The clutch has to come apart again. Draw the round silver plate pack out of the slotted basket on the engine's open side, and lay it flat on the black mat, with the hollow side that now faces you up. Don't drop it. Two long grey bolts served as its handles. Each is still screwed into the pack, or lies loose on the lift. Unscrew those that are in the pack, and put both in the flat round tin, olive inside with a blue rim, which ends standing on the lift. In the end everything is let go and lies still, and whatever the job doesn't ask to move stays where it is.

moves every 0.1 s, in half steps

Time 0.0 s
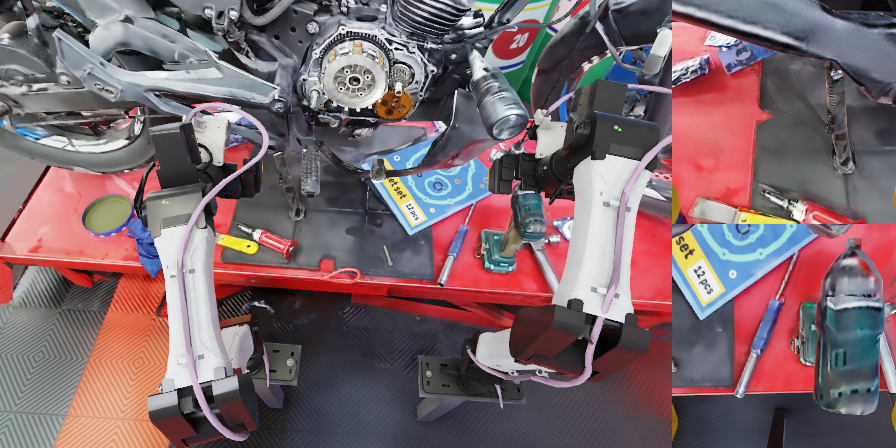C556 R591640361504589545600500493095 L453638377506554584599503490095

R537508486496526504487 L519530484498502496488
R572514475493550509487 L537558466495506494488
R620526456487584511475 L553596449493506493476
R643536444483602516481 L557608440495502494481
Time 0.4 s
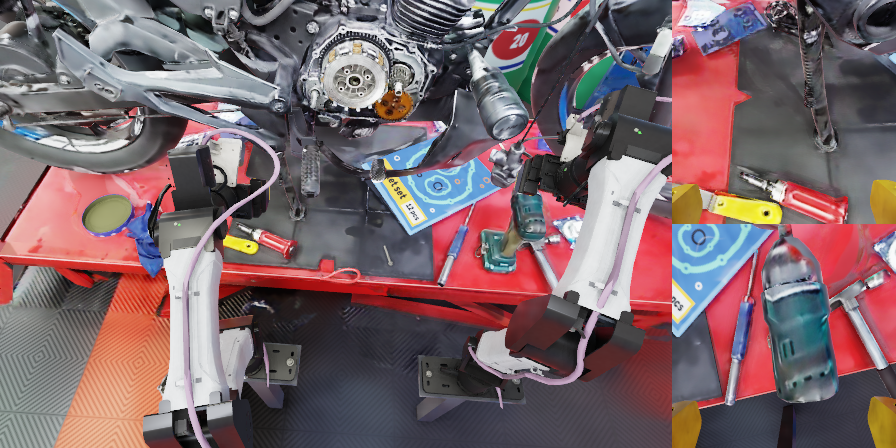C556 R604641357512590541594503465069 L460649370512557581599500485070

R649548445482612518471 L565610446497500490472
R646552452486614519480 L572608451497500488481
R637568467492608521482 L593592467496502474481
R637576479500604520491 L612586477490502461490
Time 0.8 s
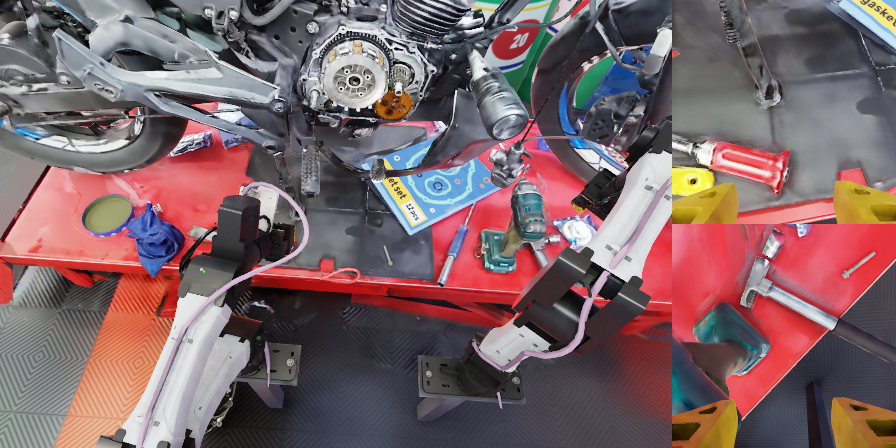C556 R627652350520595522558507419039 L477669360526560576596493473040

R631596487502600520490 L634568491483502445490
R622618494502594522495 L649554502480500434494
R610634499502592522492 L644554514474492436492
R609638504504592520495 L636560519470488443495
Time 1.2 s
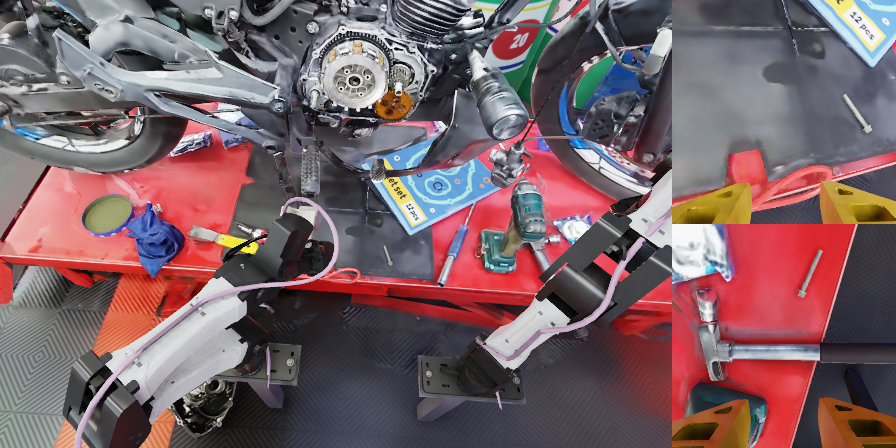C556 R645671348515598511513509401029 L500684356545564562589466470030

R583636504505576514500 L613562523478466476500
R559634504507560505500 L595560525487448509500
R518622494501542508500 L589538526496436541500
R499608490497532510500 L586508538508428558500
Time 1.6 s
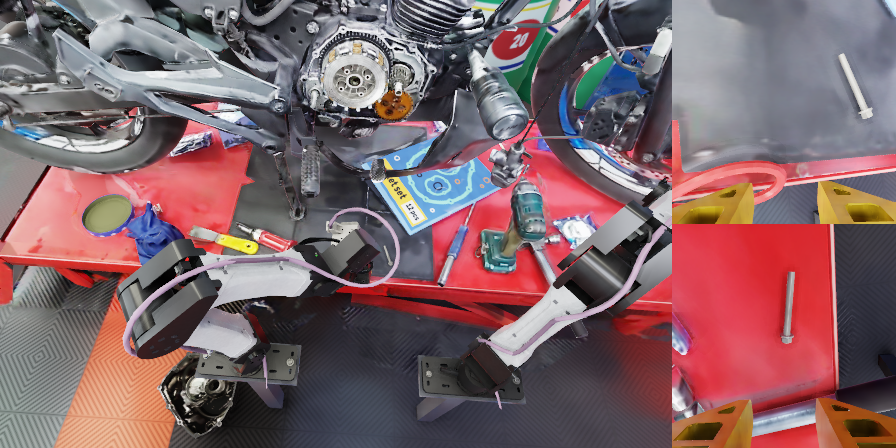C556 R651693348510599507483509402027 L520699356527579556596475488028

R499568494497522506500 L605488546510430543500
R502536496498514502500 L610494540507434529500
R504512498500508500500 L546504524504452520500
R502506496 L491506509504468518500
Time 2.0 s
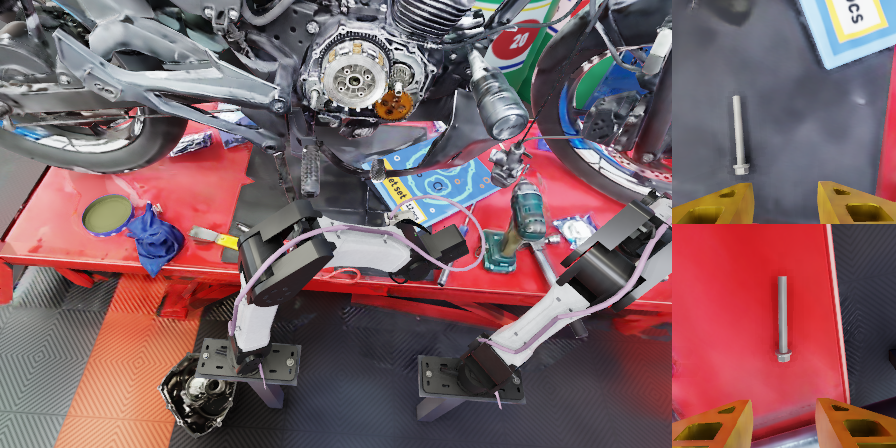C556 R651699348509599507476509403027 L543698362507579561598483511028

R497506492 L449504497504480518500
R493506491 L456500498504488516500
R493506491 L466500501503492514500
R493506493 L470500501503494514500
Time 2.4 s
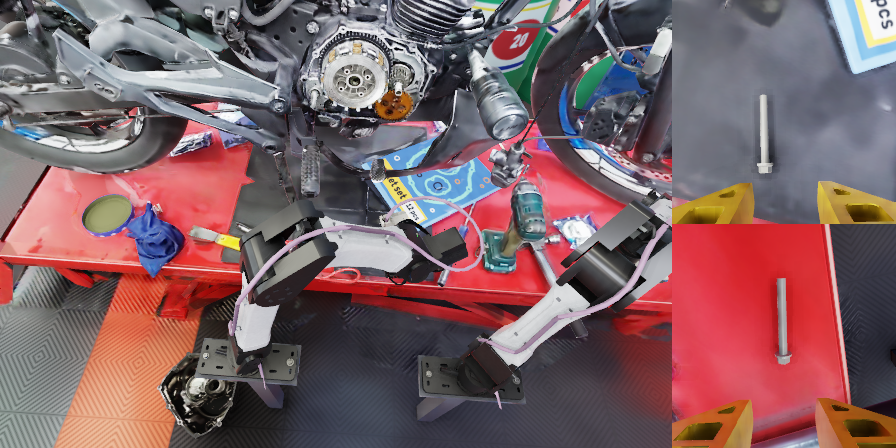C556 R651699348509599507475509403027 L539698361500579561598486517028

R495504494 L476498500503496512500
R498502496 L484498502503498508500
R498502496 L492500501
hold
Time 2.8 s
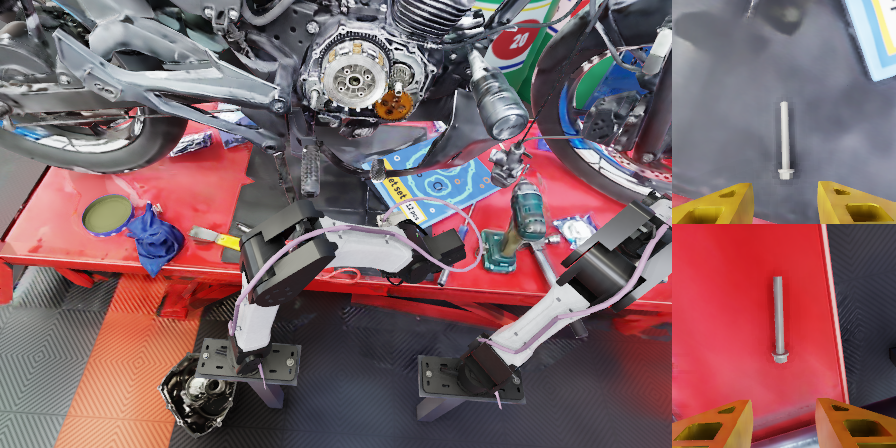C556 R651699347509599506475508404027 L537698362496578562598490518028

hold
hold
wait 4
R513518505498498502500 L505520514498500502500
R523536510494498505500 L507536529496500504500
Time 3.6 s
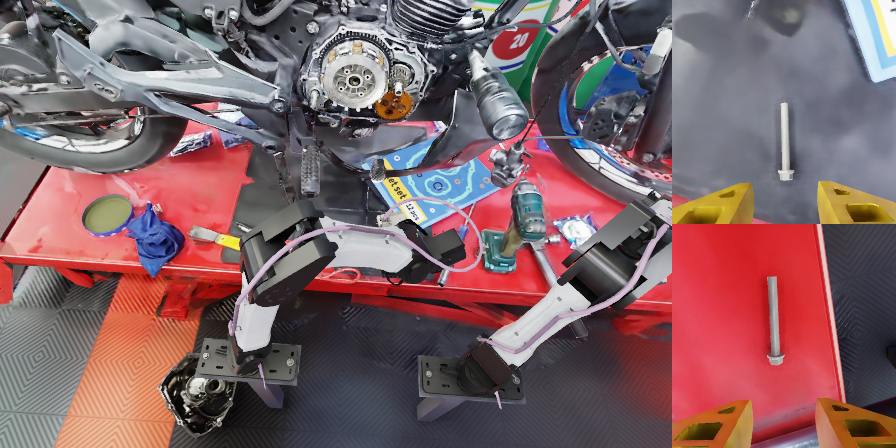C556 R651702347507600505475506403027 L537698362496578562598491518028

R533552513495498507500 L512554543495500507500
R540550518495496507500 L517564555495502509500
R529540513496496504500 L516558541493504509500
R519534510496496504500 L514552523493504509500
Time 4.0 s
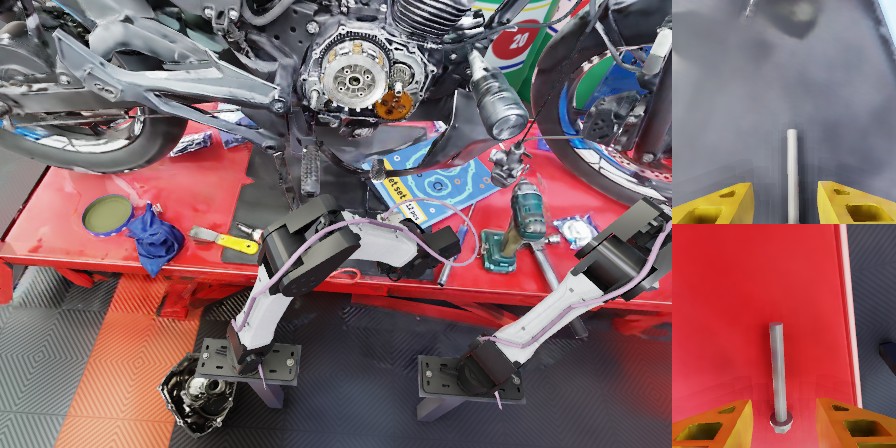C556 R654711348501600500475500403027 L536707368489579561598498520028

R506524503498496504500 L511538509493504507500
R506514503498496502500 L510532503492504505500
R509504505 L510520503494504501500
R507504505 L513512505
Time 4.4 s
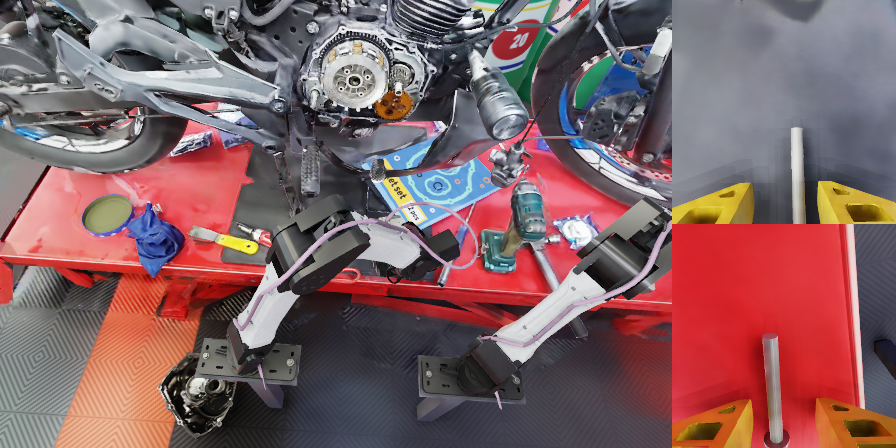C556 R654714348498600498475498403027 L535712368486579560598502519028

R507504505502498500473 L513510505496502498472
R507504505502498500473 L510510503496502498472
R504504504500498500491 L510510503494502499491
R504504504 L508510503
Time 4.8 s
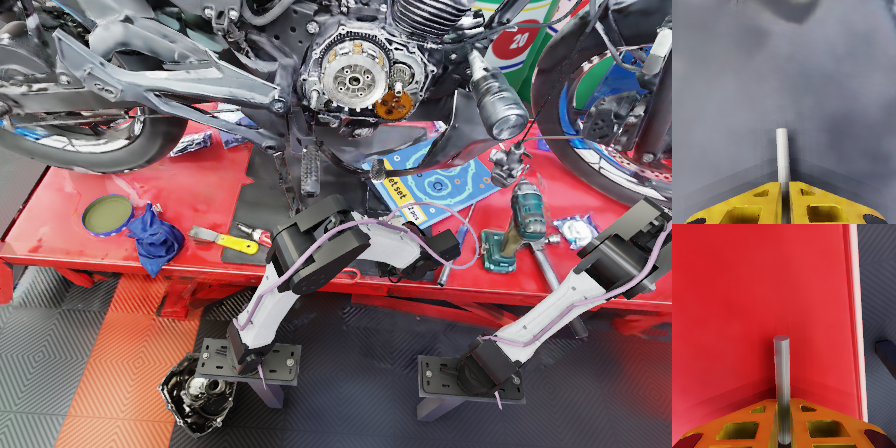C556 R654714348498600498475498403005 L536712368487579560598502518004

R504504504 L508510503
R504504504 L506510501
R502504504 L504510500
R502504504 L502510498
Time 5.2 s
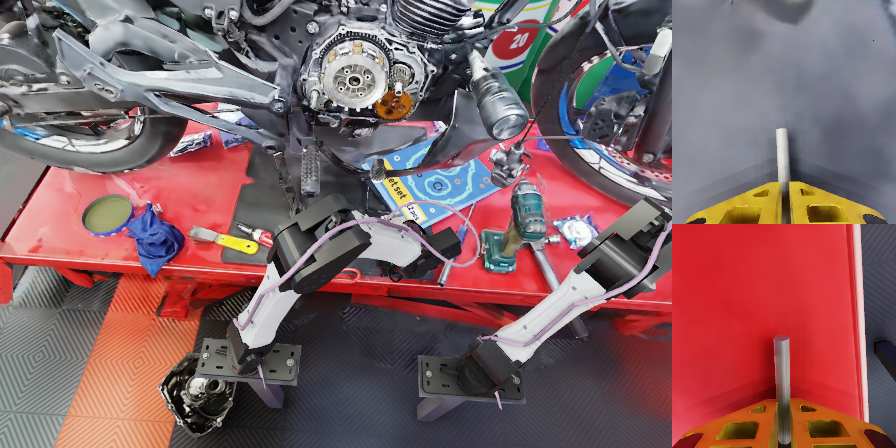C556 R655714348498600498476498403004 L536712369487580559598503518004

R502504502 L502510498
L502510498
L502508498
L502508498
L502508498
L502508498
L502508498
L502508498
L502508498
L500508500
L500508500
R502488504504500496497 L506492501501500494497
R507474505505500493497 L508476503503500490497
R487440495505498491497 L509448493507500471497
R468406485507498489497 L510422483512502453497
R450366477509496487497 L478400464513530430497
R441334472512496483497 L449384455518556416497
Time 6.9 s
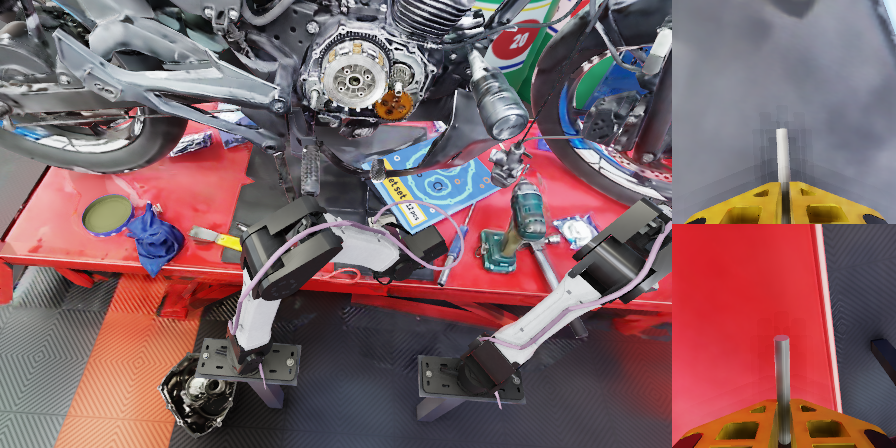C556 R651706346502600500477501403004 L531707364507581558598483512004

R425326471514488481497 L391408452521572424497
R402338467512482483497 L368430461524580435497
R380356465511472485497 L355454476523550472497
R370368464509466485497 L348468483522522504497
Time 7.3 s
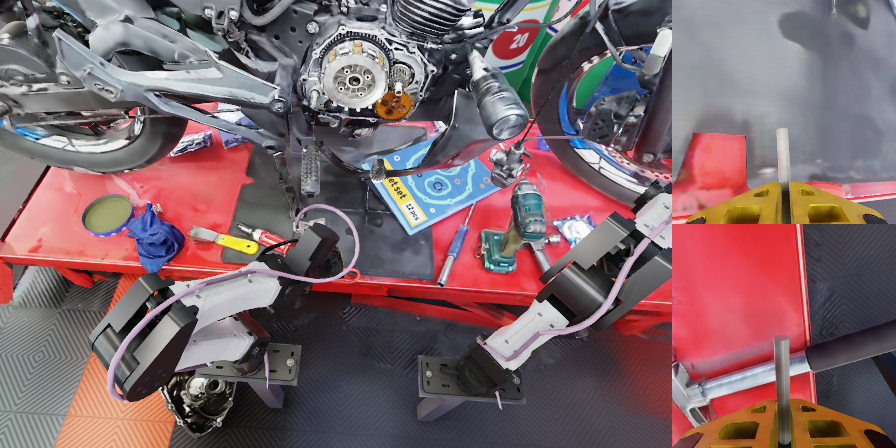C556 R639683342512599508487510401004 L502699359539571559590457492004

R358382467511464485497 L359466498520498524497
R353394472510462483497 L349480500513482533497
R351420478509446487497 L348488507509474535497
R357442480507430489497 L352484510509472531497
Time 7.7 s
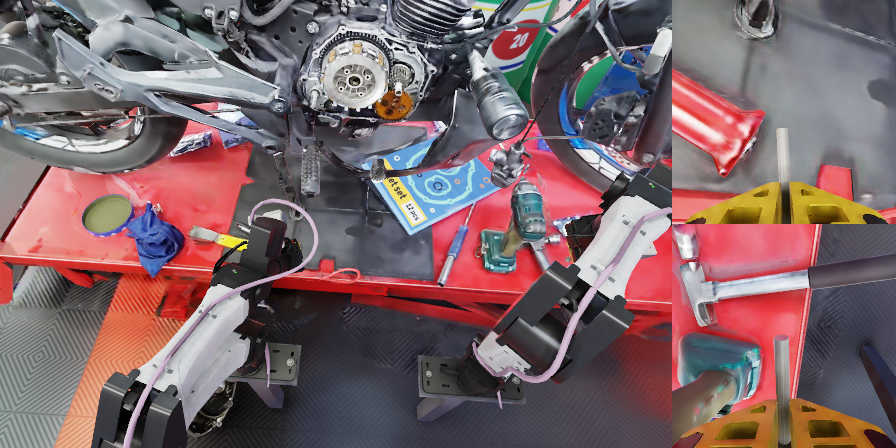C556 R621669340518597516508515401004 L480693362525568569594466500004

R364466483503420490497 L357474520504474526497
R362480489503412490497 L358462530502476520497
R361490497505410487497 L353454540496476520497
R366496503509410485497 L351454542492478521497
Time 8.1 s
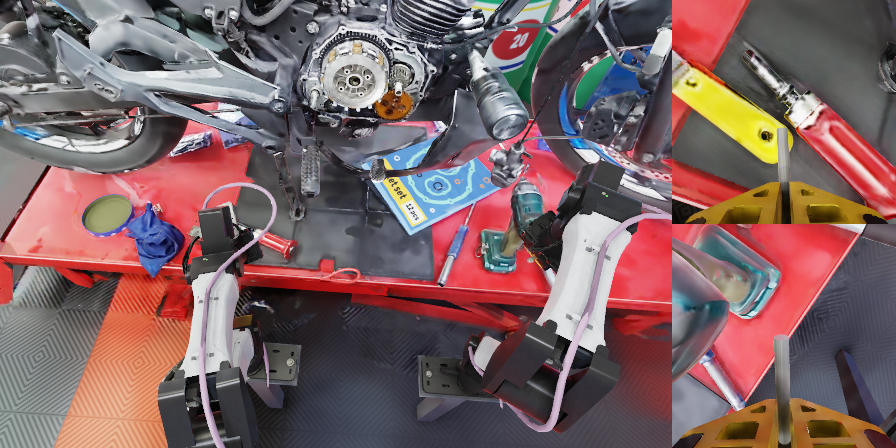C556 R598667340514596525556513418004 L449692367497574567593478528004

R371512514511416487497 L349458541488478521497
R376526526513424491497 L345458539486476521497
R384552543512434495497 L345458537486474521497
R387568557514442499497 L343456535484472524497
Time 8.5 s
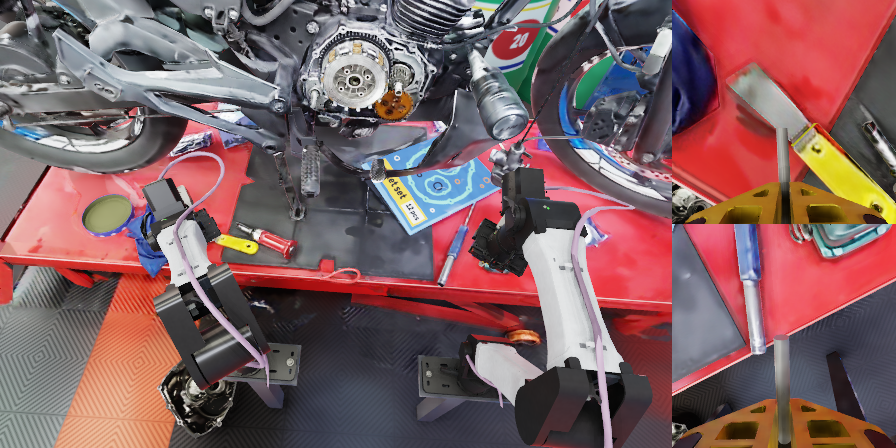C556 R577675344503596527587511453004 L423690373484582555588487546004

R391580561512448501497 L343462535482470524497
R394584565512450503497 L341466535480468522497
R406578567506462503497 L343478541483472516497
R414572571502470502497 L348486545487476511497
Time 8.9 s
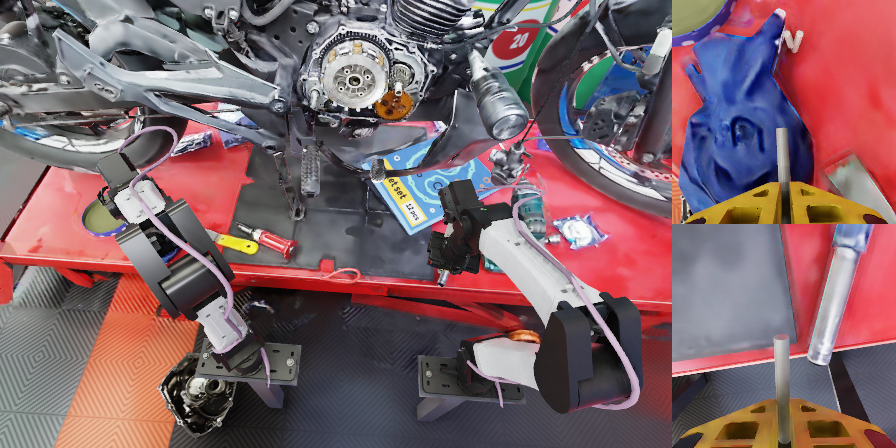C556 R561694350497598519597507478004 L397689381472586544580496559004

R427562575494486503497 L354502548491482507497
R435552577490498501497 L362514551490486505497
R444532584492506501497 L366520553490488503497
R448518585494510503497 L368524553490488503497
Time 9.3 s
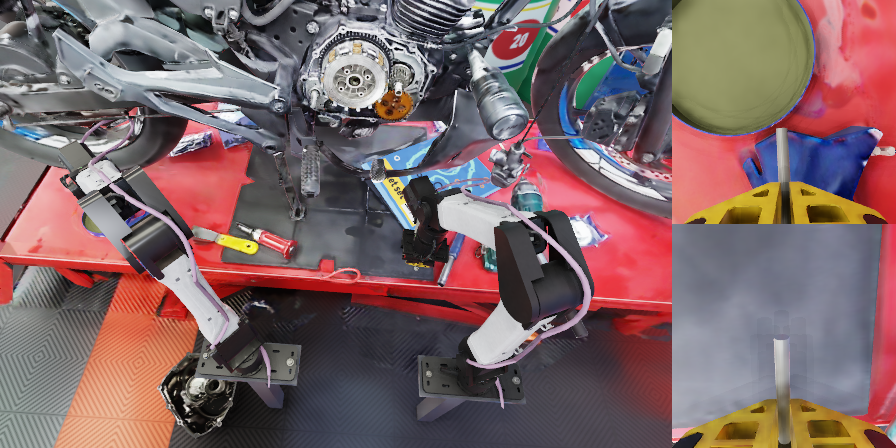C556 R553708360500600505599501483004 L373696391471588537575497566004

R465498558500508504497 L382512550494490505497
R479484530505506506497 L396502544497492508497
R500500500500500500497 L500500500500500500497
R500500500 L500500500500500500497
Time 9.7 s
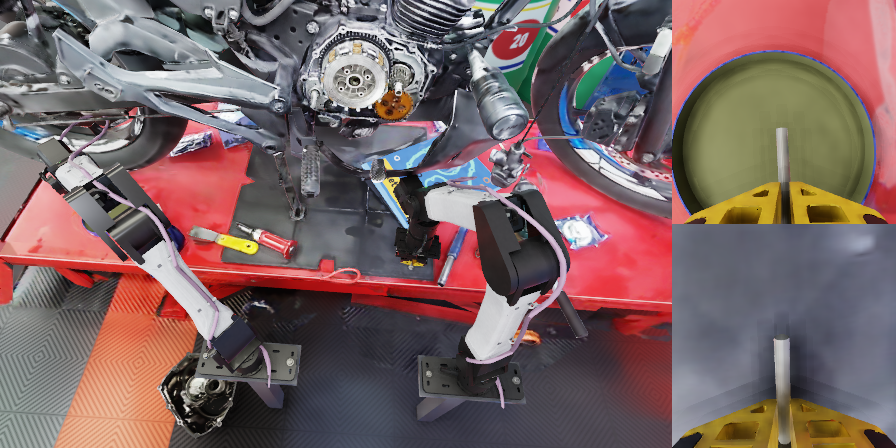C556 R552713361502600499598498482004 L360703396471589534573497568004

R502502496 L514494495
R502498496 L487464515505500508497
R501498494 L489460515507500509497
R501498492 L495468509505500508497
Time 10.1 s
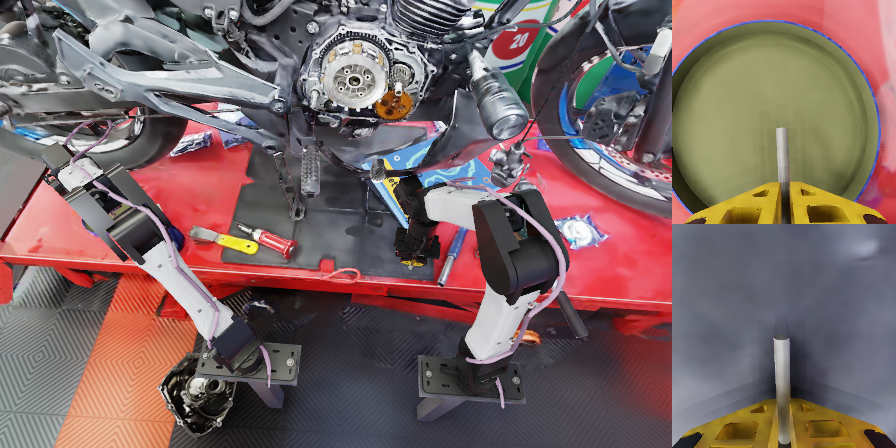C556 R552713361502600499598498482004 L361704396472590534573497568004

R501498492 L495472509503500508497
R501498492 L495472507503500508497
R501498494498500500514 L475484506505496514497
R501498494498500500514 L454498504506492518497
R501498494498500500511 L444510503506490522497
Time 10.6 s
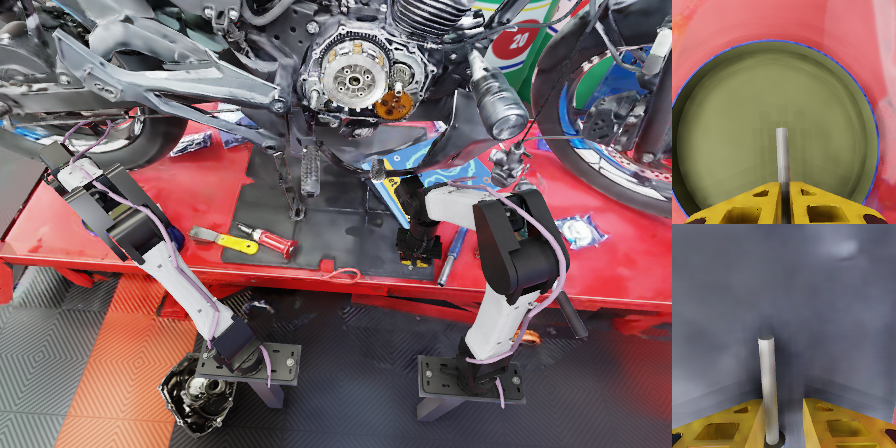C556 R553713361504600499598496482016 L358702397468588537573498569004

R494498497 L441526498504488520497
R490484501505500506500 L461544492497490510497
R489470507511500507500 L485554487492494501497
R496440482513496509500 L497544488492496499497
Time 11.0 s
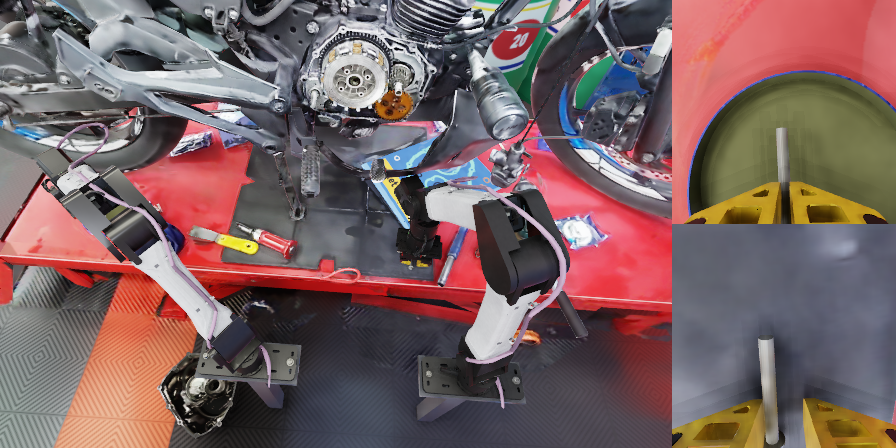C556 R553713361504600500598496482017 L353706397463586536571500571004

R504412457517494510500 L499528490494498499497
R505372449527488513500 L497516492496498500515
R503352449533482513500 L497516492496498500515
R494338456547468512500 L497500492498496504512
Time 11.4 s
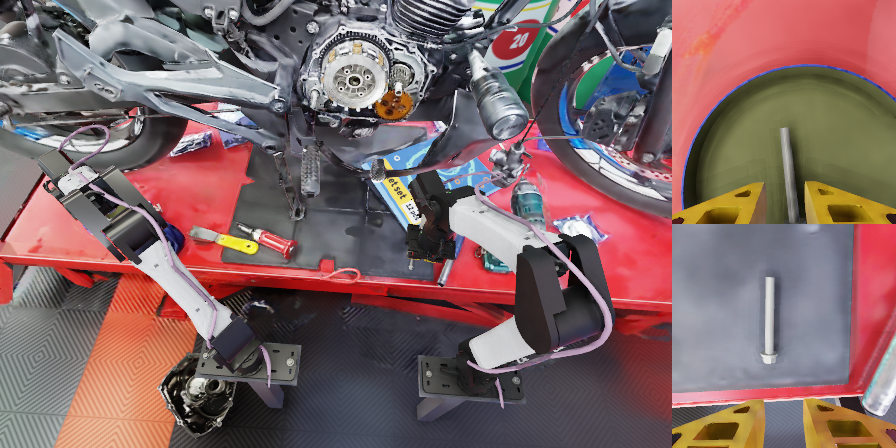C556 R554695356497598517599505488017 L353707397464586536571500571017

R486334457557456511500 L495484494501496506500
R480326460567448508505 L512458481496498500500
R479320466571446505505 L529428467494498497500
R482312482578452496506 L574414451496502498500
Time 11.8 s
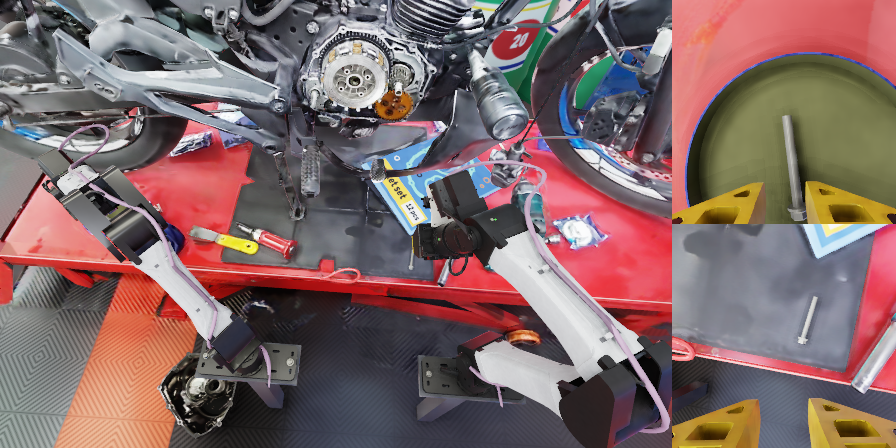C556 R551670351484587547598509516022 L355705395465587534571500571018

R486300497584458492500 L609404439500506504500
R483294508591474481500 L644414432503510508505
R479290516594490475500 L651422441507512511505
R460290522596496479500 L656434455511516513505
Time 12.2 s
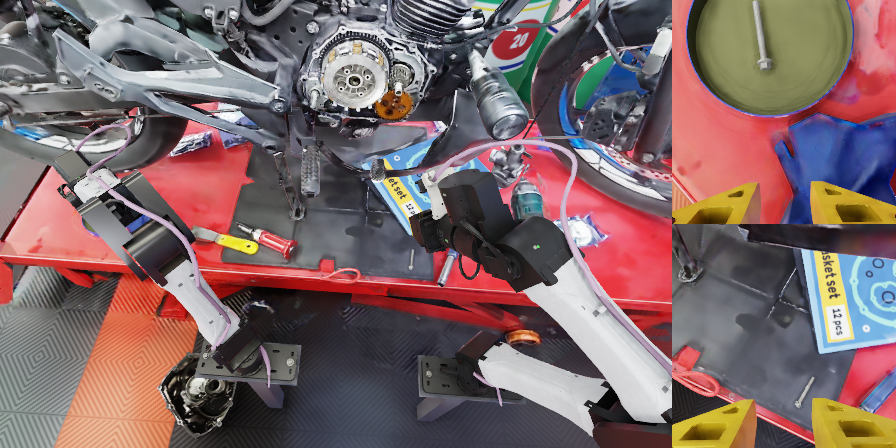C556 R544644352478563574592489537024 L378694383466587536574501567023

R457284528597502487500 L657440461513516511500
R458298540596508491506 L659452463519522506500
R459308550592512491506 L664464466522528500500
R464336560578528496505 L667484466526534496500
